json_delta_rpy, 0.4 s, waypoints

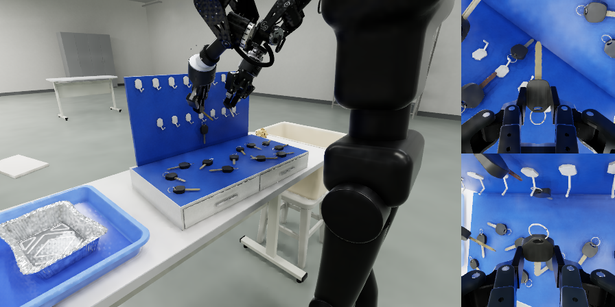R 423 -14 259, 29 40 -87, 5 -91 -41, 32. L 434 118 263, 51 -30 -81, -29 82 -49, 29. Camera -186 624 410, 64 -67 -36, -72 -69 0

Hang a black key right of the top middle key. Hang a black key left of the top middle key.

{"right": {"position": {"x": 17.5, "y": -4.4, "z": 18.1}, "rotation": {"roll": -1.5, "pitch": -7.7, "yaw": 2.8}, "grip": 0.21}, "left": {"position": {"x": 15.8, "y": -9.9, "z": 16.8}, "rotation": {"roll": 7.0, "pitch": -5.0, "yaw": -7.0}, "grip": 0.17}}
